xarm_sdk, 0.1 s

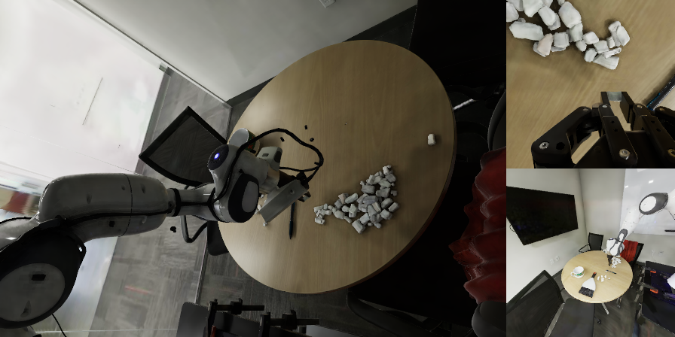R 555 -134 49, 3 -2 -100, -52 85 -3, 20. Camera 291 -615 741, 37 67 -64, 12 -72 -68
arm.set_servo_cartesian([555.2, -133.5, 49.0, -178.4, 0.8, -148.8])
arm.set_gripper_position(195)

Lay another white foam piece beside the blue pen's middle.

arm.set_servo_cartesian([541.7, -127.6, 56.9, -179.8, -0.2, -149.4])
arm.set_gripper_position(0)
